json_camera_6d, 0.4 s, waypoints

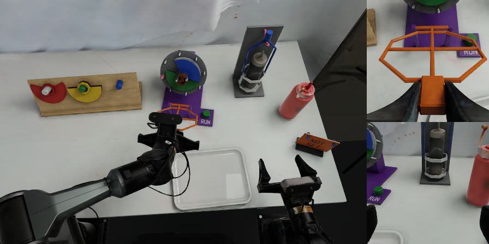R 274 113 704, -10 -77 62, 99 -10 3, 100. L -33 33 735, 9 -28 96, 99 12 -6, 22. Camera 871, -1 -42 -91
{"right": {"position": [0.274, 0.113, 0.704], "rotation": [-0.040, -0.624, -0.780, 0.994, -0.103, 0.032], "gripper": 0.100}, "left": {"position": [-0.033, 0.033, 0.735], "rotation": [0.096, -0.954, -0.285, 0.991, 0.118, -0.061], "gripper": 0.022}}

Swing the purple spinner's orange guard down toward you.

{"right": {"position": [0.274, 0.113, 0.704], "rotation": [-0.040, -0.624, -0.780, 0.994, -0.103, 0.032], "gripper": 0.100}, "left": {"position": [-0.033, 0.091, 0.802], "rotation": [0.107, -0.988, -0.108, 0.992, 0.113, -0.057], "gripper": 0.011}}
